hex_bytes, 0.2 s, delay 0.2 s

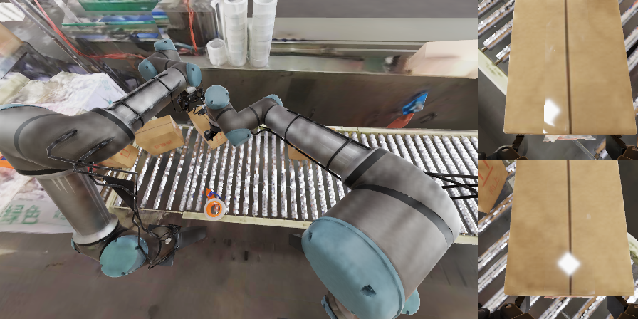R -131 605 405, -16 97 20, 78 0 62, 88. L -265 608 573, 16 96 -21, -78 -1 -62, 88. Camera 740, -3 92 39, 100 4 0

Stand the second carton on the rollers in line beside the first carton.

7F280F8048068027F500080D7FC8058038007F7000
